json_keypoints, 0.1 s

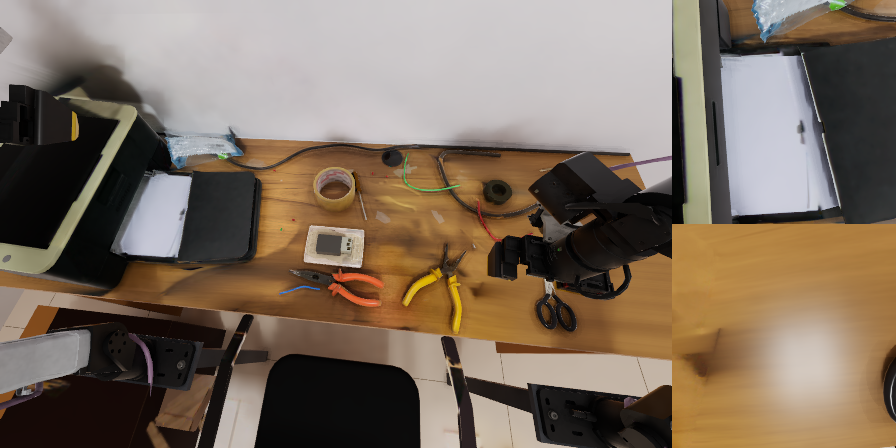R 201 -281 89, -1 0 -100, -13 -99 0, 93. L 277 443 319, 48 1 -87, -2 -100 -3, 94. Camera 54 4 559, 42 10 -90, 11 -99 -6
{"right": {"points": [201.5, -281.1, 209.3, 208.3, -224.9, 89.3, 193.4, -337.2, 89.4]}, "left": {"points": [219.1, 441.9, 424.4, 275.9, 386.0, 318.0, 278.6, 500.3, 320.8]}}

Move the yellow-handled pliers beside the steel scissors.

{"right": {"points": [206.5, -217.3, 202.7, 223.0, -162.2, 82.9, 188.6, -270.9, 82.5]}}
